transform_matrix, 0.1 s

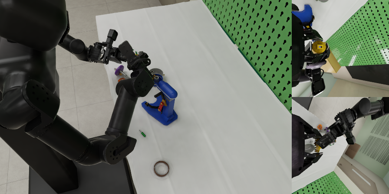R 395 180 263, 7 89 -45, 87 16 46, 48. L 388 182 264, 82 -55 15, -38 -34 86, 47. Camera 242 -662 1050, 14 60 -79, 97 -23 0
right matrix: -0.480 0.874 0.072 0.395 0.430 0.163 0.888 0.180 0.764 0.457 -0.455 0.263; gripper: 0.048
left matrix: 0.416 -0.383 0.825 0.388 0.765 -0.343 -0.545 0.182 0.492 0.858 0.150 0.264; gripper: 0.047

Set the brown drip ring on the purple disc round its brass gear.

right matrix: -0.480 0.874 0.071 0.395 0.430 0.164 0.888 0.181 0.764 0.457 -0.455 0.263; gripper: 0.061
left matrix: 0.416 -0.384 0.824 0.388 0.765 -0.343 -0.546 0.181 0.492 0.858 0.151 0.264; gripper: 0.036
